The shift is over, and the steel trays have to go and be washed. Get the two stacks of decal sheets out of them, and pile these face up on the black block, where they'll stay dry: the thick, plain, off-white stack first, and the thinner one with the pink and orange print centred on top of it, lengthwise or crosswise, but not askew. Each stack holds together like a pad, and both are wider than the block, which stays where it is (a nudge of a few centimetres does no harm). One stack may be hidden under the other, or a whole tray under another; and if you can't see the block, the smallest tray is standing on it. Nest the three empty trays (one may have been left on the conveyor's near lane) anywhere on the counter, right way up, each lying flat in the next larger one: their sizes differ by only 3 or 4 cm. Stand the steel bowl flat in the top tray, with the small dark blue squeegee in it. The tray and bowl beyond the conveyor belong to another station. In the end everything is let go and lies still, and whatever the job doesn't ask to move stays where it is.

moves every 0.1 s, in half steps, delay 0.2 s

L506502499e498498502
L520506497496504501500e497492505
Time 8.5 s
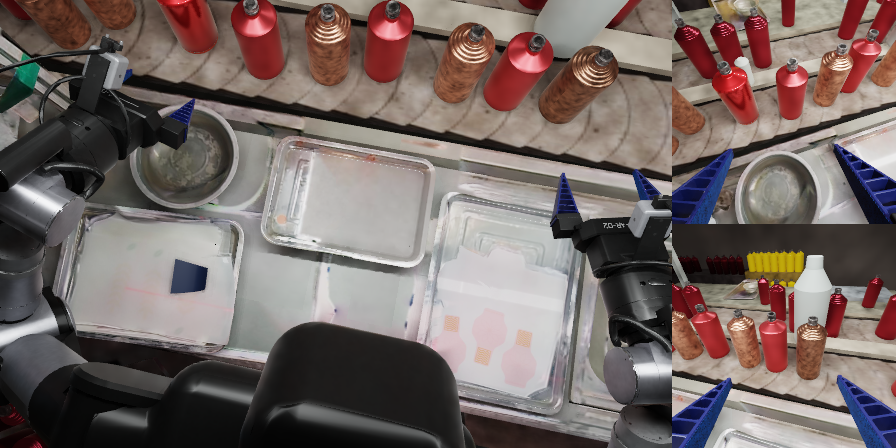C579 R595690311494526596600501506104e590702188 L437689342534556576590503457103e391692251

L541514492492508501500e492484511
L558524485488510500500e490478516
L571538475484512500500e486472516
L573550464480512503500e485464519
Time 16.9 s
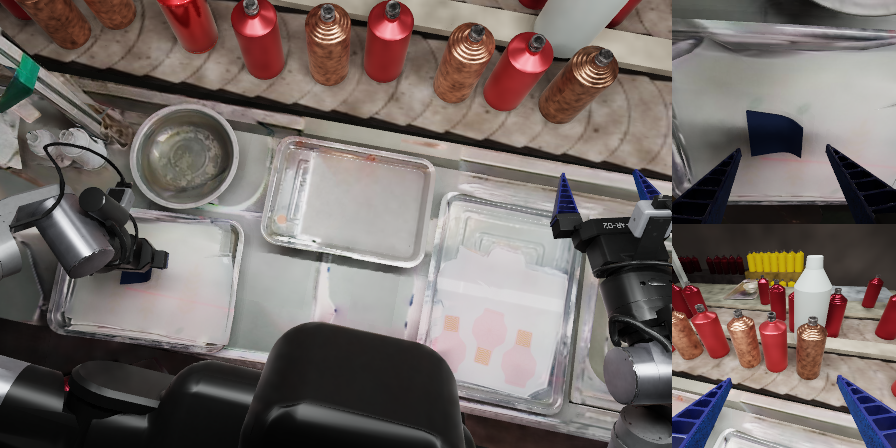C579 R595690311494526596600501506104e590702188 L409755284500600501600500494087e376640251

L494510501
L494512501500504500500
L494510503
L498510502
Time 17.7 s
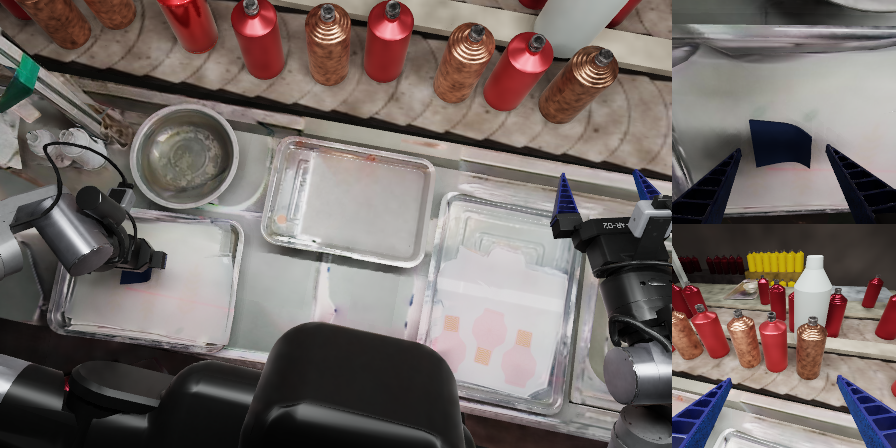C579 R595690311494526596600501506104e590702188 L407759284501600501600500491087e376643252

L498512500
L498514498
L500508498
L500508500
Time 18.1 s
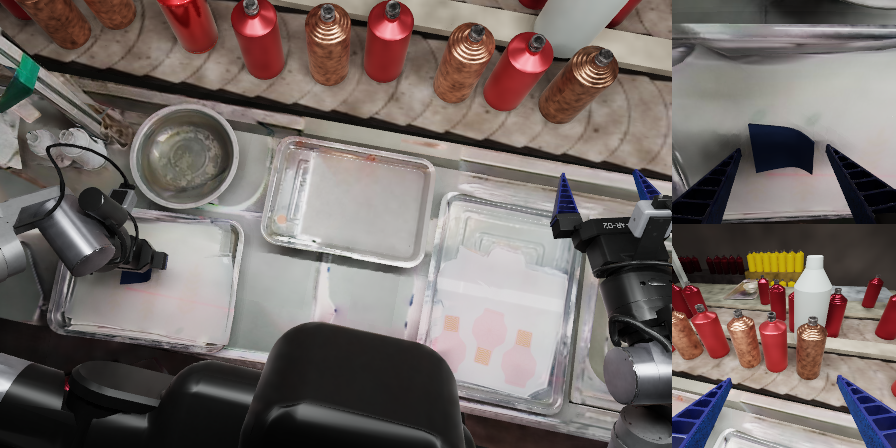C579 R595690311494526596600501506104e590702188 L407761284500600501600500491087e376645252

L500510502
L500512500
L498510500
L500500500
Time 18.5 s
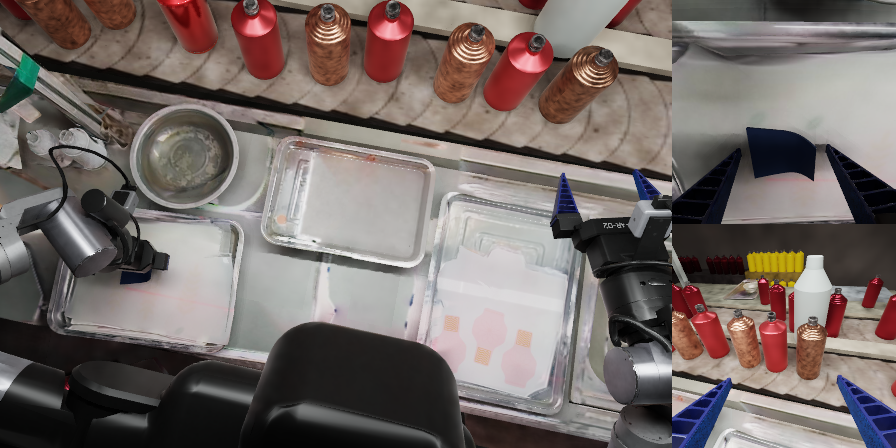C579 R595690311494526596600501506104e590702188 L407763284501600501600499491087e376646252

L500500500
L500498500
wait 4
L500498500500500500495
L500496500500500500495
L500498500500500500494
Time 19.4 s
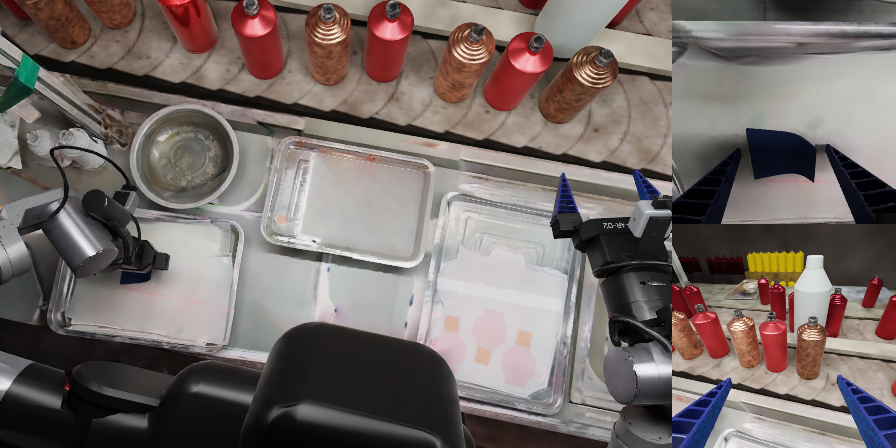C579 R595690311494526596600501506104e590702188 L407763284500600501600500491085e376646252

L500498500500500500494
L502498500500500500494
L502500500500500500494
L500500500500500500494
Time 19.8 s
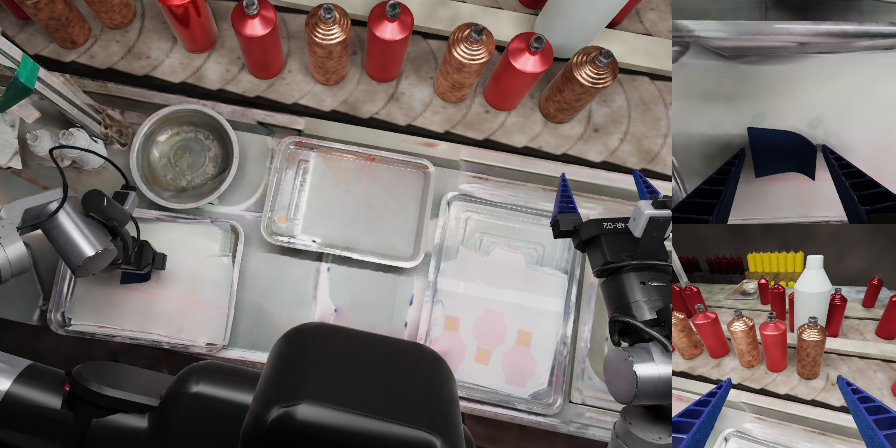C579 R595690311494526596600501506104e590702188 L407762284500600501600500491076e376646252

L500500502500500500494
L500500502500500500494
L500500502500500500494
L500500502500500500494
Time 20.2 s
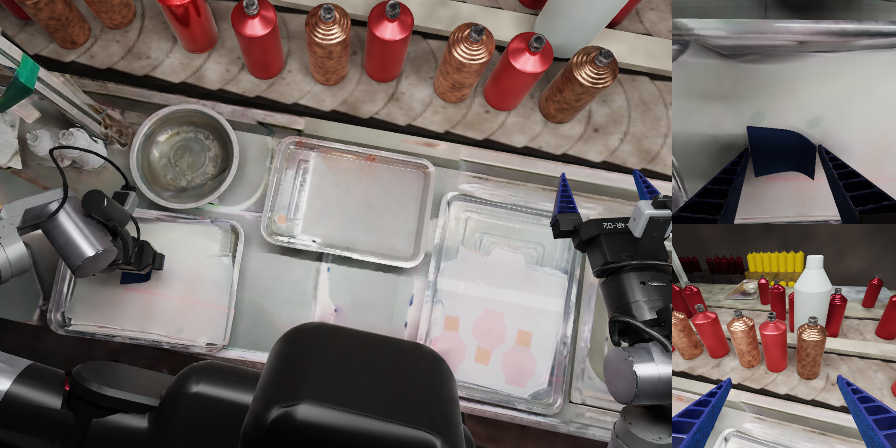C579 R595690311494526596600501506104e590702188 L407762284500600500600500491069e376646252

L502500502500500500494
L502500502500500500494
L500500500500500500494
L500498500500500500495
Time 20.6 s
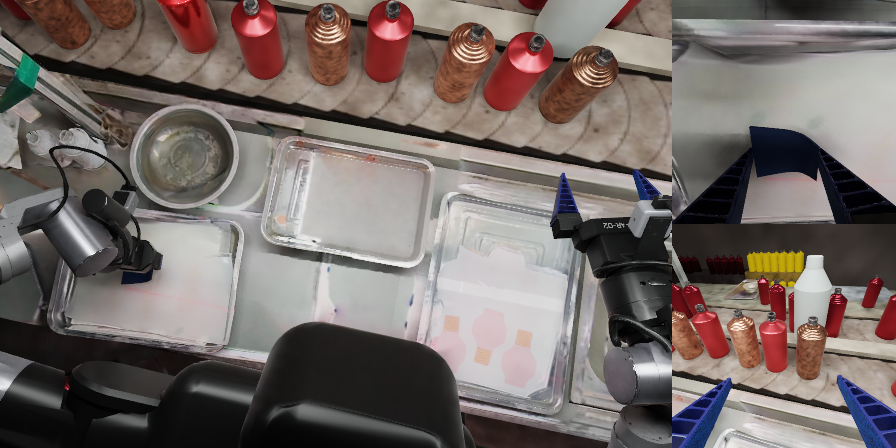C579 R595690311494526596600501506104e590702188 L407763284500600500600500491062e376646252

L500498500500500500495
L500466502502500500507
L500432502
L507436517
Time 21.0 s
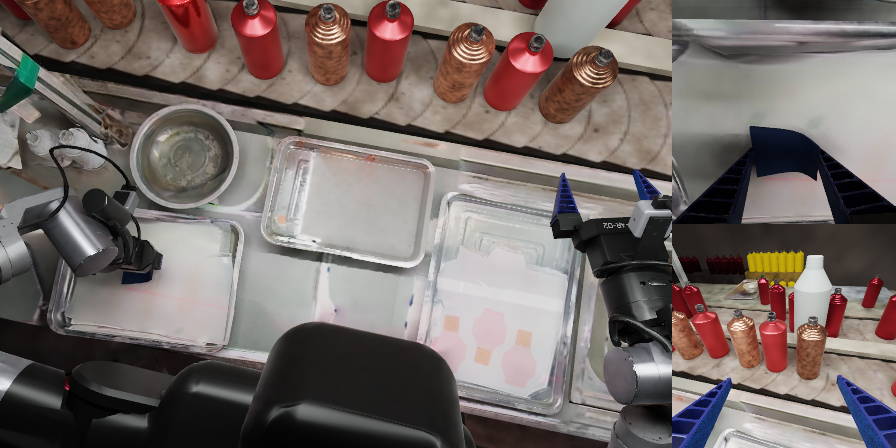C579 R595690311494526596600501506104e590702188 L407760284500600500600500492062e376644252

L514454528
L519470542
L518478552
L523488557
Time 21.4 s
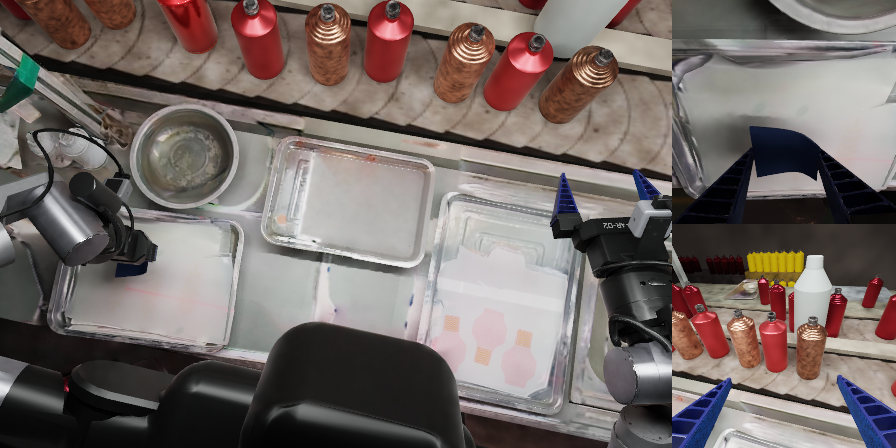C579 R595690311494526596600501506104e590702188 L409749289500600500600500491062e377639252

L524494561
L526498565
L526498567
L524498567
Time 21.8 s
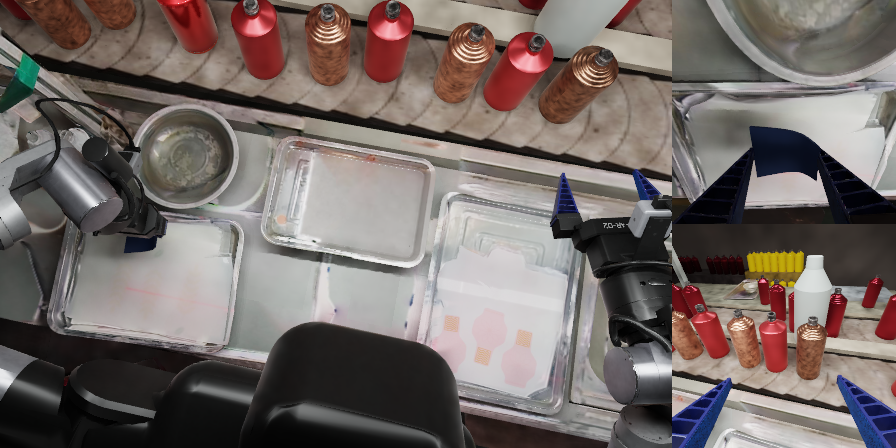C579 R595690311494526596600501506104e590702188 L415748302500600500600500491062e379649259

L524498565
L524498565
L524500563
L524500563
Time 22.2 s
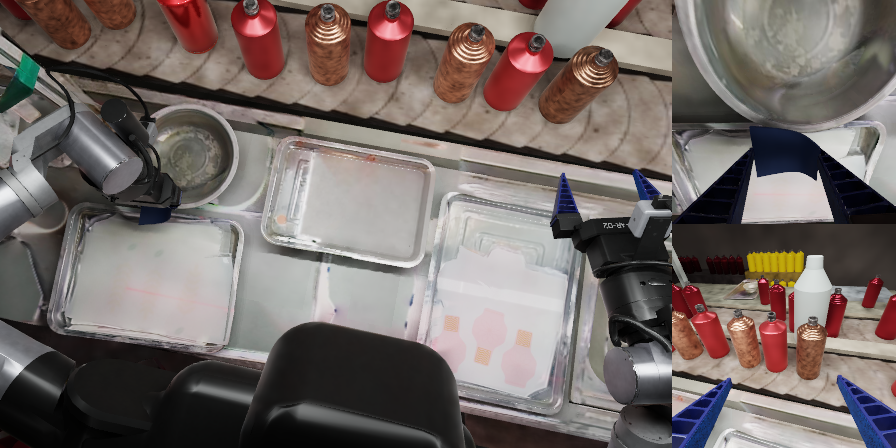C579 R595690311494526596600501506104e590702188 L420748313501600501600499491062e384657266

L522500563
L522498563
L522498563
L521504557
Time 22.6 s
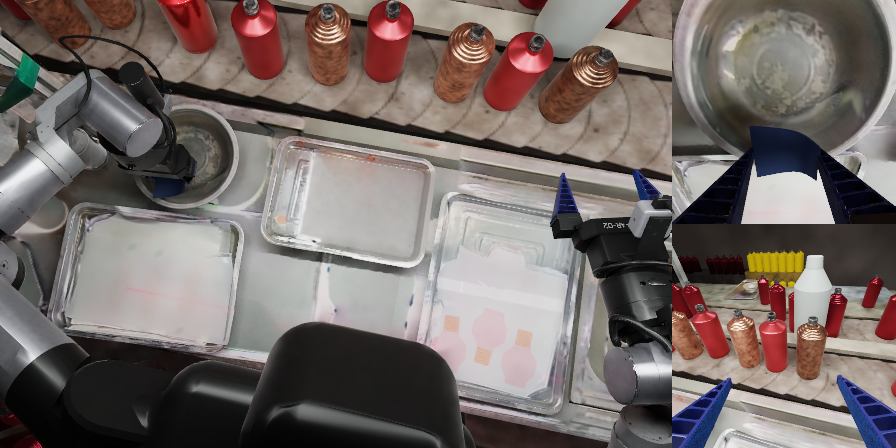C579 R595690311494526596600501506104e590702188 L425748326501600501600499491062e393663275

L518512552
L509530531
L502538512
L496538503
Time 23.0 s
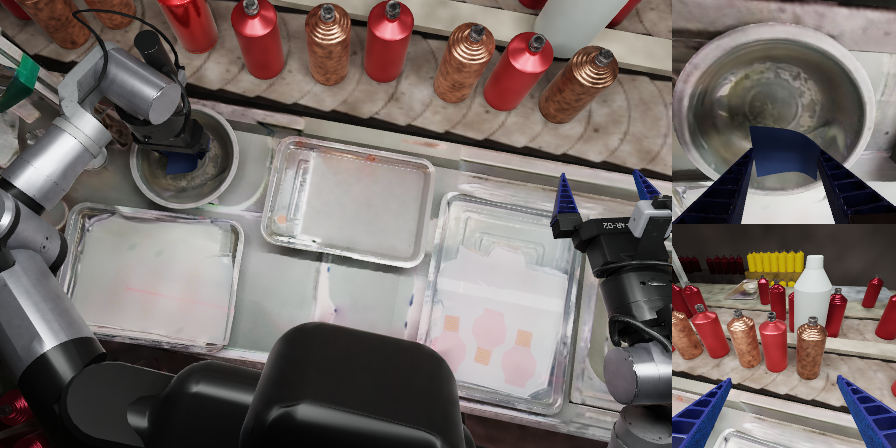C579 R595690311494526596600501506104e590702188 L429751336501600501600499491062e401667281

L496532501
L496526501
L498522500
L498518498
